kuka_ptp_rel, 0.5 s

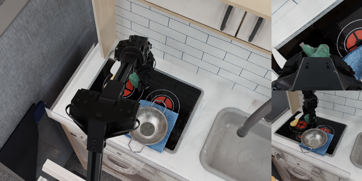R joints 15 31 2 1 56 49, 367 100 31, -1 1 -100, -56 -83 -1, 55. Camera -10 -103 852, 38 21 -90, 48 -88 0

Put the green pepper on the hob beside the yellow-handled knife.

PTP_REL {A1 -0.11, A2 -4.30, A3 -3.21, A4 -0.04, A5 7.66, A6 -0.04}
GRIP(56.0)
